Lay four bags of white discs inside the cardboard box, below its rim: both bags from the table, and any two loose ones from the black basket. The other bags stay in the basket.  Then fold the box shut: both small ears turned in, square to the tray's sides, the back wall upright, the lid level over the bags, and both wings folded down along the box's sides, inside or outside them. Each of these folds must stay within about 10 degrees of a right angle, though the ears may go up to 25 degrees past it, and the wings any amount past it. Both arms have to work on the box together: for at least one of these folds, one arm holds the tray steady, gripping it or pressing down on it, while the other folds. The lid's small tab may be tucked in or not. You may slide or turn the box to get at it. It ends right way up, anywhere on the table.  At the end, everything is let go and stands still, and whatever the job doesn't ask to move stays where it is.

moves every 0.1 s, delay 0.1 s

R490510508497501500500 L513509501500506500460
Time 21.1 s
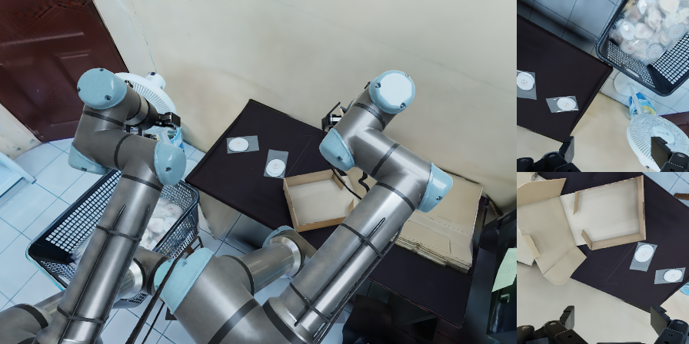C557 R553662390500587549400500501088 L420663394499588548400499501088

R480520516493502500500 L526518503500511500460
R462537530488504501500 L547533506501521499460
R448551540483506501500 L565545508501529499490
R437561549480507501500 L579555509501535499463
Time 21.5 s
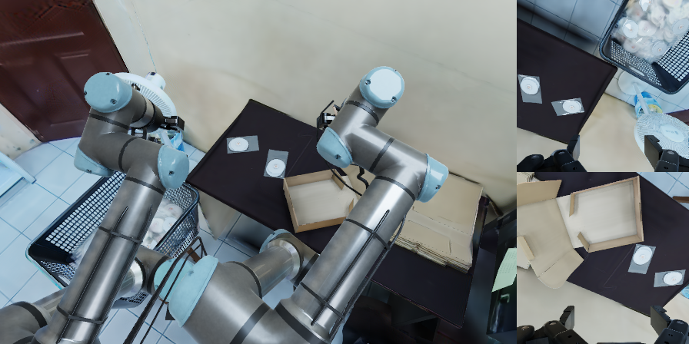C557 R549666393500589545400499502088 L426667394503588548400499509069

R430568554477508501500 L587561509501539498477
R426570557477508501500 L592565509501541498491
R423572558476509501500 L594567509501542498492
R423572558476508500500 L595567508502542498500
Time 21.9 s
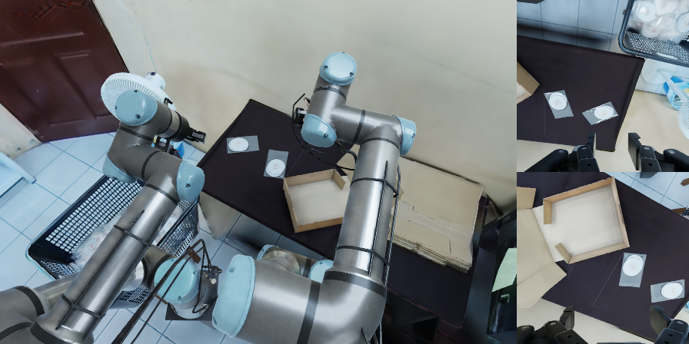C557 R534682406500596528400498509088 L445681396519587545408500539040

R424571557476508500500 L595568508502542499500
R434562549479507500500 L596568507502542499500
R443553541482506500500 L596568507501543499500
R461537528488504500500 L596568507501543498500
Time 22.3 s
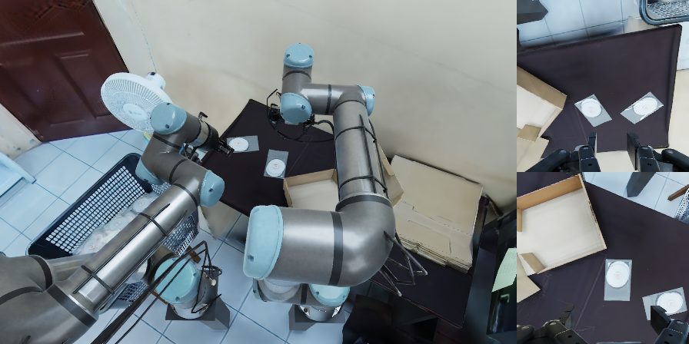C557 R517698420500600508401499516088 L468697398535586537427500568039

R475524518492503500500 L595568507501543498500
R486513510496502500500 L593570508501540498500
R493507505 L591572508501538498500
R497503502 L585576509501531499500
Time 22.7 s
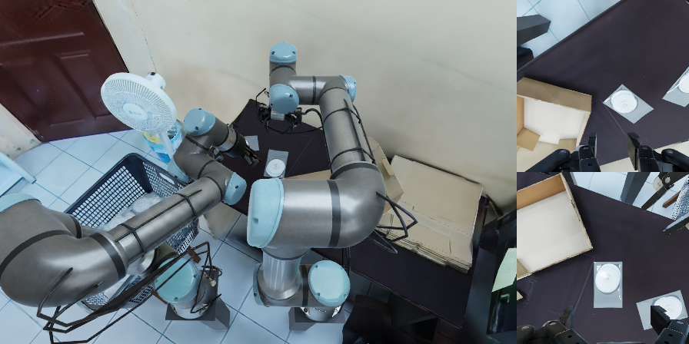C557 R510705426500600500402500519088 L491713399547586523455501589039

R499501501 L580579509501526499500
L566571508501518499500
L553563507501512499500
L535544505501507499500
